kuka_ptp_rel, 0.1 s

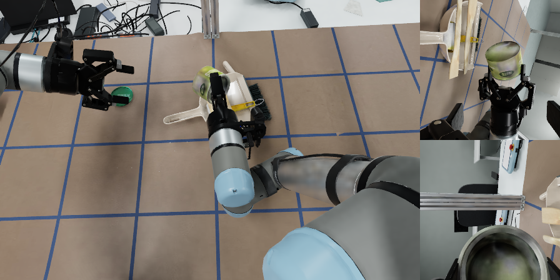R joints 118 -54 116 -230 -111 93, 602 -12 226, 97 10 -22, -22 -6 -97, 85. L joints -70 -98 -105 -91 29 15, 559 185 303, 8 -90 -42, 30 -38 87, 88. Camera 178 -17 824, 41 4 -91, -2 -100 -5

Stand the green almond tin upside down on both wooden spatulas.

R: PTP_REL {A1 1.58, A2 1.25, A3 -1.39, A4 -3.00, A5 0.79, A6 1.42}
R: GRIP(44.8)
